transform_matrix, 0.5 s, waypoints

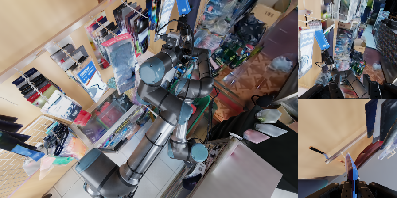R 871 -672 473, 39 13 91, -79 55 26, 8. L 475 -366 693, 39 -78 -49, -83 -53 18, 51. Camera 139 -9 1252, 31 -16 -94, -47 -88 0
right matrix: 0.469 -0.792 0.391 0.871 0.822 0.553 0.135 -0.672 -0.323 0.258 0.910 0.473; gripper: 0.008
left matrix: 0.397 -0.829 0.395 0.475 -0.332 -0.531 -0.780 -0.366 0.856 0.179 -0.486 0.693; gripper: 0.051

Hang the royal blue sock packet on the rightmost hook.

right matrix: 0.469 -0.794 0.388 0.875 0.823 0.552 0.134 -0.670 -0.320 0.257 0.912 0.473; gripper: 0.000
left matrix: 0.397 -0.829 0.395 0.475 -0.332 -0.531 -0.780 -0.366 0.856 0.179 -0.485 0.693; gripper: 0.050
